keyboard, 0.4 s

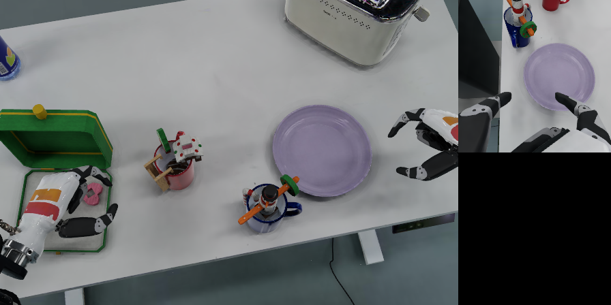R 281 765 309, -67 74 -5, -13 -4 99, 54, tips -7 93 205, -9 170 212, -16 119 145, -37 124 145, -55 128 144. L -202 791 236, 77 61 19, -11 -17 98, 35, tips -16 116 185, -11 179 186, 1 134 131, 21 141 129, 39 150 128. Camera 948, 0 93 37, 100 0 0

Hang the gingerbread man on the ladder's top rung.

R> z6 L> a40 f18 s12 k3 e1 j10 z7
